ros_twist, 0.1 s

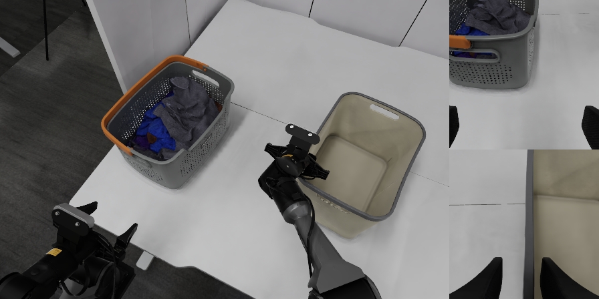R 483 -20 199, 75 -12 -66, -11 -99 6, 30. L 107 299 255, 86 0 -51, -2 -100 -3, 100. Camera 5 -28 942, 46 23 -86, 45 -89 0

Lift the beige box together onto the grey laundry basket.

right_twist: {linear: {x: 0.005, y: -0.005, z: 0.001}, angular: {x: 0.00, y: 0.00, z: 0.00}}
right_gripper: {position: 0.000}
left_twist: {linear: {x: 0.000, y: 0.000, z: 0.000}, angular: {x: 0.00, y: 0.00, z: 0.00}}
left_gripper: {position: 0.100}
